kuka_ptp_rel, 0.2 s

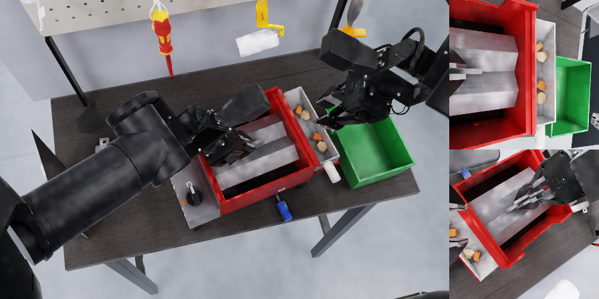R joints -38 -57 49 -110 -29 57 41, 462 -222 233, 22 45 -87, 90 -44 1, 35. L joints -60 15 -90 -71 42 34 -25, 474 -83 133, 9 -57 -82, -99 -15 0, 6. Camera 142 44 953, 38 -10 -92, -25 -97 0

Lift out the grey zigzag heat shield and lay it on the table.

R: GRIP(36.3)
L: PTP_REL {A1 -1.92, A2 1.95, A3 1.18, A4 -5.11, A5 1.86, A6 3.99, A7 0.66}
L: GRIP(0.0)
